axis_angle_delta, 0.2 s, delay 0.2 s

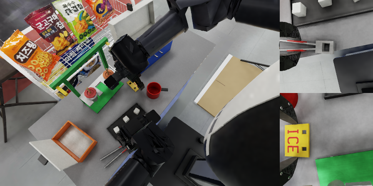R 454 -82 -3, -3 -17 -99, 99 -17 0, 78. L 279 204 14, 6 22 -97, -97 25 -1, 27. Camera 197 207 704, 26 -33 -91, -79 -62 0

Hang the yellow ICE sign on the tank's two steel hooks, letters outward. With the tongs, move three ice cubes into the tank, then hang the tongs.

right position: 0.2 -0.1 0.1; rotation: -0.97 -0.23 -0.10 0.4; gripper: 3.7
left position: -0.1 0.1 -0.1; rotation: 0.33 0.72 0.61 0.1; gripper: 2.4
